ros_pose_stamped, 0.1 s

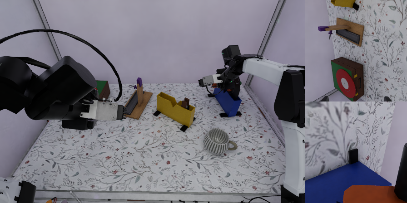R 556 -311 141, 56 4 -82, 82 12 56, 19. L 188 175 319, 68 -19 -71, -71 9 -70, 54. Camera -166 -6 654, 76 3 -65, 3 -100 -2
right_pose: {position: {x: 0.5564, y: -0.3112, z: 0.1411}, orientation: {x: 0.628, y: 0.719, z: 0.210, w: 0.209}}
right_gripper: {position: 0.0194}
left_pose: {position: {x: 0.1883, y: 0.1747, z: 0.3187}, orientation: {x: -0.595, y: 0.707, z: -0.317, w: 0.214}}
left_gripper: {position: 0.0536}

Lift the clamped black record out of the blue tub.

right_pose: {position: {x: 0.5543, y: -0.3125, z: 0.1860}, orientation: {x: 0.627, y: 0.717, z: 0.218, w: 0.215}}
right_gripper: {position: 0.0000}
left_pose: {position: {x: 0.1884, y: 0.1748, z: 0.3185}, orientation: {x: -0.595, y: 0.707, z: -0.317, w: 0.214}}
left_gripper: {position: 0.0545}
